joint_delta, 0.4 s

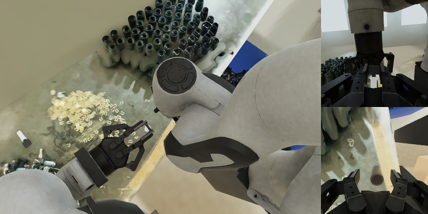R joints 8 -2 12 -168 2 166 63, 316 -122 50, 0 0 -100, -100 1 0, 58. L joints -40 24 36 -153 -94 79 132, 311 -26 138, -6 -100 -5, -99 6 -9, 20. Camera 210 5 892, 15 -13 -98, -65 -76 0

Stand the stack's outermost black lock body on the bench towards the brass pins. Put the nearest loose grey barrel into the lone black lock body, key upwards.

R521321492492556335460501 L503536443496408473464480
